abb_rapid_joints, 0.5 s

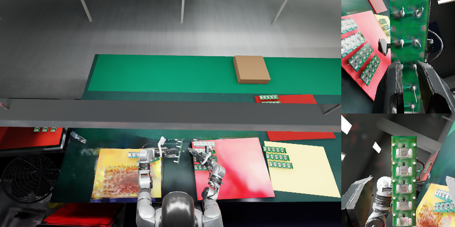R joints -41 -7 -37 25 24 71 73, 347 -73 201, 48 83 28, 44 5 -90, 80. L joints -58 19 9 31 -22 80 -70, 340 5 205, 14 -99 -4, -44 -9 89, 18. Camera 57 43 1172, 48 1 -88, 3 -100 1
T_ROB_R: MoveAbsJ [-41.2,-7.1,-37.2,25.4,24.2,70.7,72.9], vmax, fine, tool0;
T_ROB_R: g_MoveTo 79.8;
T_ROB_L: MoveAbsJ [-58.1,19.1,9.2,31.3,-21.5,79.6,-70.3], vmax, fine, tool0;
T_ROB_L: g_MoveTo 17.6;

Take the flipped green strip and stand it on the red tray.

T_ROB_R: MoveAbsJ [-42.1,-6.8,-36.7,25.3,25.1,70.8,73.0], vmax, fine, tool0;
T_ROB_L: MoveAbsJ [-58.7,19.1,9.0,31.0,-22.4,79.7,-70.4], vmax, fine, tool0;
T_ROB_L: g_MoveTo 4.3;
